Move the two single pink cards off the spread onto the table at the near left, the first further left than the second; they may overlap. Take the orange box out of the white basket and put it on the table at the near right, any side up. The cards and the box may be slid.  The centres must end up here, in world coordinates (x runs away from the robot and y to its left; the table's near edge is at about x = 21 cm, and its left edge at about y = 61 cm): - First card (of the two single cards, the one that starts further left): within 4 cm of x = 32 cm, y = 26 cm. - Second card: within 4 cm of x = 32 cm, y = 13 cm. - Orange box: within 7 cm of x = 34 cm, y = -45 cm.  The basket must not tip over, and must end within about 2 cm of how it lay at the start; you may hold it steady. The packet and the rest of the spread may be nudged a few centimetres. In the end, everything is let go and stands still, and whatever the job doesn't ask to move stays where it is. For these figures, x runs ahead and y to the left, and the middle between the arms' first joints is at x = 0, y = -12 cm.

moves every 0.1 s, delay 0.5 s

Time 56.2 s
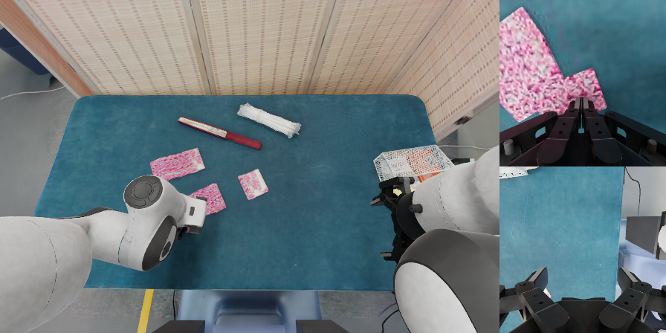C567 R559615265499600501499501400085e559532145 L446689277499600499489499401002e437532218

L484502470
L486502473
L488502476
L488501477
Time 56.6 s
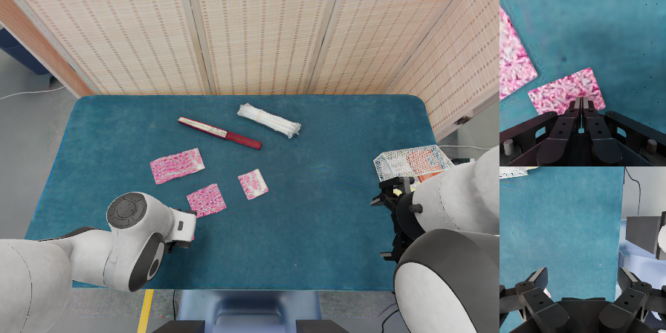C567 R559615265499600501499501400085e559532145 L440689269499600499489499401002e435530215

L487501477
L487501477
L487501477
L488501478
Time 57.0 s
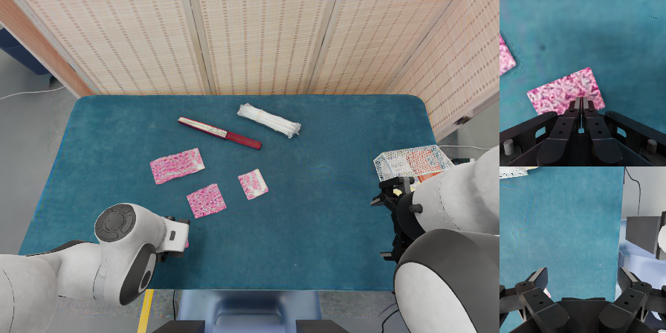C567 R559615265499600501499501400085e559532145 L438689265499600499489499401002e434530213

L490501481
L492501483
L493501485
L494501486
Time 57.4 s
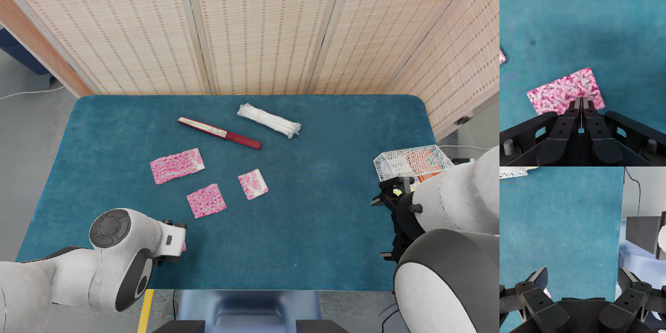C567 R559615265499600501499501400085e559532145 L436689262499600499489499401002e434529212

L494501487
L494501487
L495501488
L496501489
